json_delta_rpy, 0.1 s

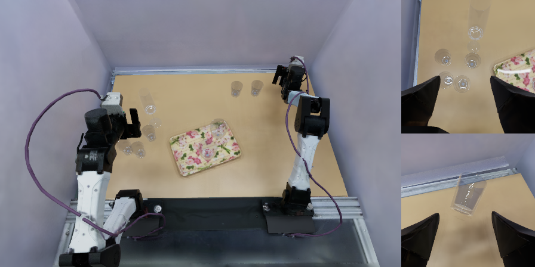R 655 -413 72, 93 -21 -30, -22 -97 0, 83. L 256 308 277, 88 -2 -48, -2 -100 0, 82. Camera -160 35 948, 48 1 -88, -1 -100 -1

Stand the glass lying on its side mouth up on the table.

{"right": {"position": {"x": -0.5, "y": 0.2, "z": -0.7}, "grip": 1.00}}
